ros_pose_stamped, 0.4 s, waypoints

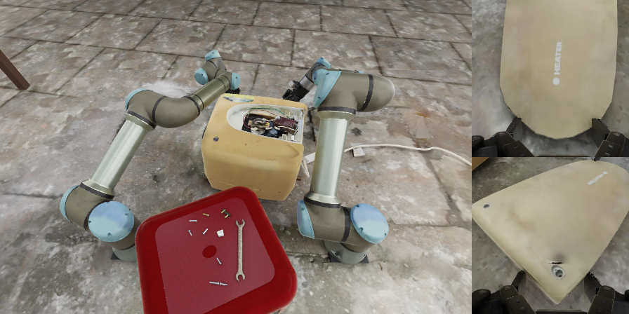R 740 -253 28, -15 55 -82, 96 27 0, 70. L 800 12 14, -19 -43 -88, -91 40 0, 80. Camera -271 1 888, 61 1 -79, 1 -100 -1
right_pose: {position: {x: 0.7399, y: -0.2535, z: 0.0278}, orientation: {x: -0.577, y: -0.760, z: -0.182, w: 0.238}}
right_gripper: {position: 0.0703}
left_pose: {position: {x: 0.8004, y: 0.0119, z: 0.0145}, orientation: {x: 0.530, y: -0.814, z: 0.132, w: 0.201}}
left_gripper: {position: 0.0804}

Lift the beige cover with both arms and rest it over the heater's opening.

right_pose: {position: {x: 0.7389, y: -0.2516, z: 0.0224}, orientation: {x: -0.576, y: -0.760, z: -0.182, w: 0.239}}
right_gripper: {position: 0.0702}
left_pose: {position: {x: 0.8004, y: 0.0119, z: 0.0146}, orientation: {x: 0.529, y: -0.814, z: 0.132, w: 0.201}}
